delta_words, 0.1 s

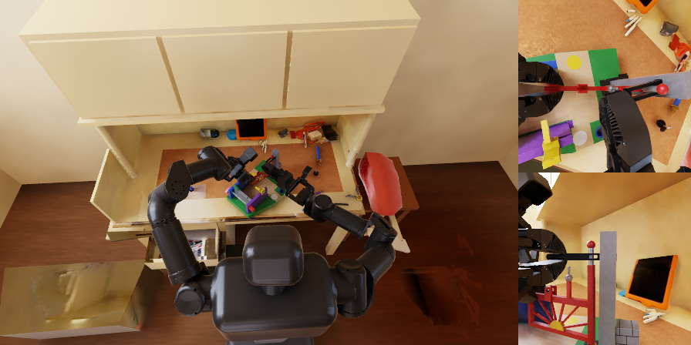R 14 1074 750, -75 0 66, 0 100 0, 10. L -52 1144 724, 40 87 29, 58 0 -82, 7. Camera 1249, -1 83 55, 100 1 0

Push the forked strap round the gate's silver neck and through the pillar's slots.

R right 9 away 9 tipaway 0 close 10 L right 0 tipaway 0 close 7
